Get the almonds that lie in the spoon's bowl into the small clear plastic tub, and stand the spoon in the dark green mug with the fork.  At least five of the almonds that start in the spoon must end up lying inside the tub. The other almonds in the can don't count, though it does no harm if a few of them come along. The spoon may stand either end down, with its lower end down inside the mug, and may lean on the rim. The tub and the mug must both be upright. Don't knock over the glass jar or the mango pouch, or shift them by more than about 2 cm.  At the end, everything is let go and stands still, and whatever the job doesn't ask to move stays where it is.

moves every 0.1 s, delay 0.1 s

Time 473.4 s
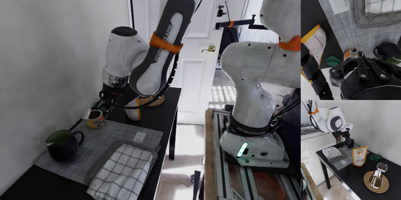C533 R448598380466592519444496417003e552464350

R504510500
R504508500
R504506500
R504504499
R504503499
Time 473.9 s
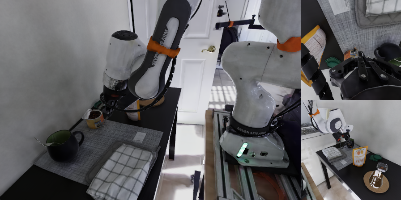C533 R448601381466592519444496417003e549465349

R504502499
R504502499
R503502499
R503502498
R502501498
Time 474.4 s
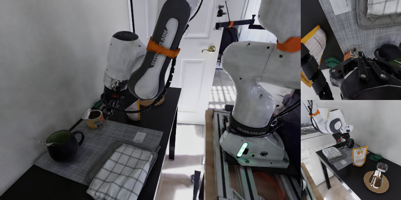C533 R449601381466592519445496416003e549465349

hold
hold
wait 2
R501501502500504501497
R502504505500506501497
R503507508500506500497
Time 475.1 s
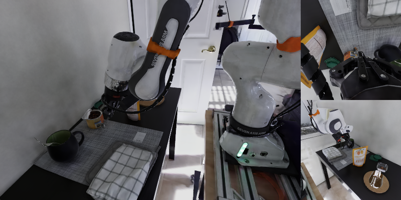C533 R449602381466592518445496416003e549466349

R504510510500505500497
R507514506500504501497
R511517500500503501497
R515519496499502501497
R516520493498501502497
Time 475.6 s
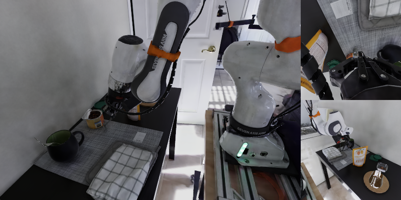C533 R452605382465592518442494419003e548466349

R518522494497501502497
R519524495496501502497
R519525496495501502497
R519526496494501503497
R518527495492501503497
